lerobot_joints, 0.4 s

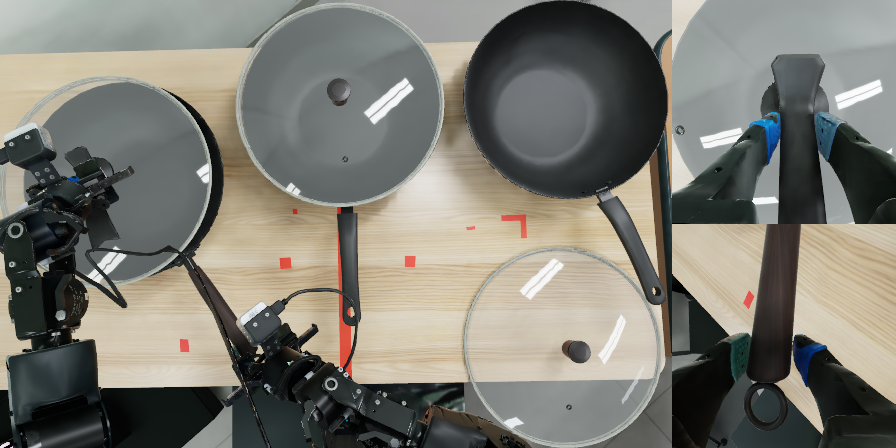R joints 15 7 -70 85 51 -21 -33, 179 148 98, 22 67 -71, 52 -70 -49, 29. L joints -43 -36 20 51 -40 15 60, 427 354 169, 46 20 -86, 40 -92 1, 24. Camera 294 -9 851, 9 1 -100, -2 -100 -2
{"right_j1.pos": 15.0, "right_j2.pos": 7.2, "right_j3.pos": -69.7, "right_j4.pos": 85.0, "right_j5.pos": 50.9, "right_j6.pos": -21.5, "right_j7.pos": -33.2, "right_grip.pos": 30, "left_j1.pos": -43.4, "left_j2.pos": -36.0, "left_j3.pos": 20.4, "left_j4.pos": 50.6, "left_j5.pos": -40.4, "left_j6.pos": 14.7, "left_j7.pos": 59.6, "left_grip.pos": 26}

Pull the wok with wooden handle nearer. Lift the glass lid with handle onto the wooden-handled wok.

{"right_j1.pos": 15.0, "right_j2.pos": 7.2, "right_j3.pos": -69.7, "right_j4.pos": 85.0, "right_j5.pos": 50.9, "right_j6.pos": -21.4, "right_j7.pos": -33.2, "right_grip.pos": 0, "left_j1.pos": -43.5, "left_j2.pos": -35.9, "left_j3.pos": 20.6, "left_j4.pos": 50.9, "left_j5.pos": -40.2, "left_j6.pos": 14.7, "left_j7.pos": 59.7, "left_grip.pos": 0}
